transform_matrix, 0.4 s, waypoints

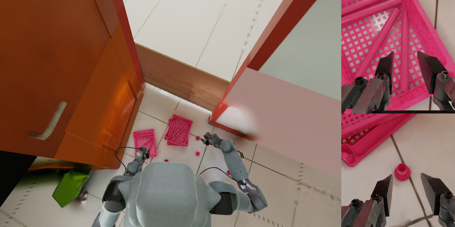R 397 -262 95, 37 42 -83, 75 -66 0, 37. L 279 199 80, 56 -14 -82, -23 -97 0, 29. Camera 72 -5 1491, 36 2 -93, 5 -100 0
right matrix: 0.547 0.750 0.371 0.397 0.622 -0.662 0.420 -0.262 0.560 0.001 -0.828 0.095; gripper: 0.037
left matrix: 0.794 -0.232 0.562 0.279 -0.187 -0.973 -0.138 0.199 0.579 0.004 -0.816 0.080; gripper: 0.029

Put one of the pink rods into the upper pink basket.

right matrix: 0.490 0.822 0.288 0.398 0.714 -0.569 0.409 -0.258 0.500 0.005 -0.866 0.080
left matrix: 0.832 -0.269 0.485 0.279 -0.232 -0.963 -0.136 0.197 0.503 0.000 -0.864 0.062
